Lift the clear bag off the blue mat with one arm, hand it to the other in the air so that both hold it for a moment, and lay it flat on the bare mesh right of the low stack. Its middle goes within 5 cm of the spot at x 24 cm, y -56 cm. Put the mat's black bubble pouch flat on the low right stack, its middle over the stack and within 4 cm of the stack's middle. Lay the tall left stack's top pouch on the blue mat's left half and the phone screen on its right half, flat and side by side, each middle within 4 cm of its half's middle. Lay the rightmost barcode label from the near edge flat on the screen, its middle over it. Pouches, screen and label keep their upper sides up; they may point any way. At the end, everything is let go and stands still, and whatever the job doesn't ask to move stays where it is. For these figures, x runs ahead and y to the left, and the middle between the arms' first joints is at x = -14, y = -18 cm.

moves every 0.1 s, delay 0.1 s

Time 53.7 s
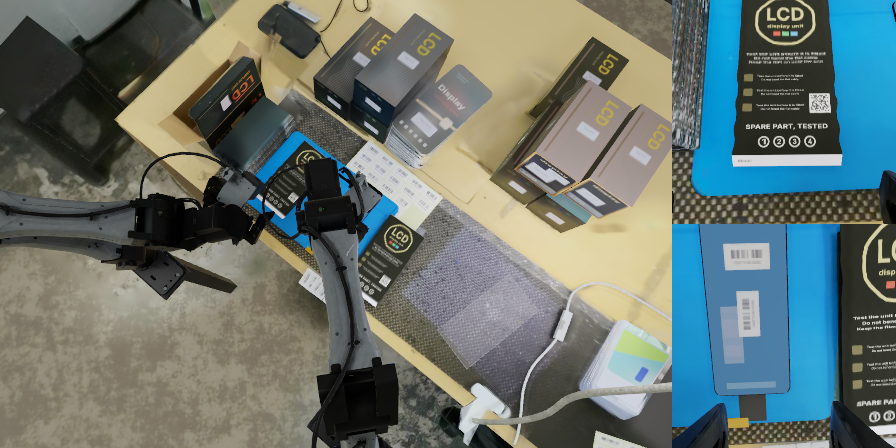C576 R503704296517597518577498437049 L456708313544572554577501437097

done
